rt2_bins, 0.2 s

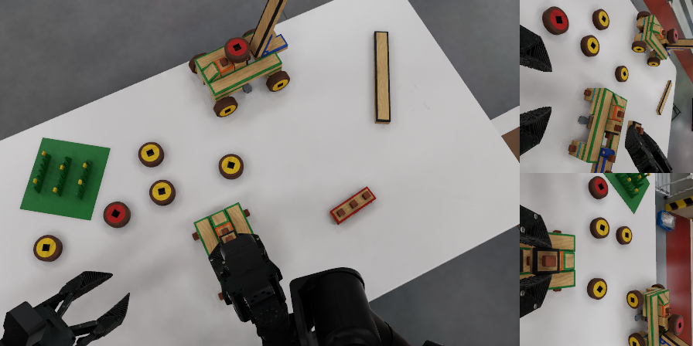R 384 -30 128, 71 0 -71, -1 -100 0, 31. L 402 179 112, 28 -77 -57, -94 -34 0, 44. Camera 221 -8 1004, 28 -13 -95, -43 -90 0

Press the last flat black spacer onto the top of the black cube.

0 127 128 127 128 129 128 255 128 128 128 128 128 128 132
